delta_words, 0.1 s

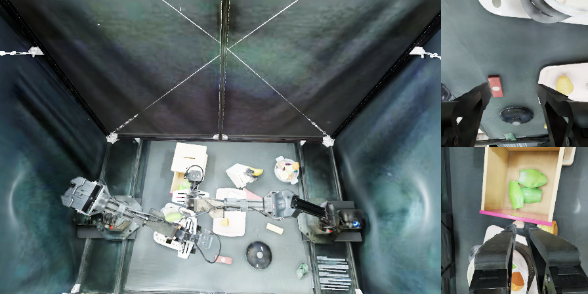R -137 1106 290, -30 85 42, 95 32 2, 8. L -79 1133 97, 39 92 -9, 21 0 98, 54. Camera 1244, 1 90 43, 100 -1 0

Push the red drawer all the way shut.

R down 12 near 20 tipaway 5 tipright 2 close 1 L left 28 down 5 near 16 tipaway 1 cw 4 tipleft 2 open 1
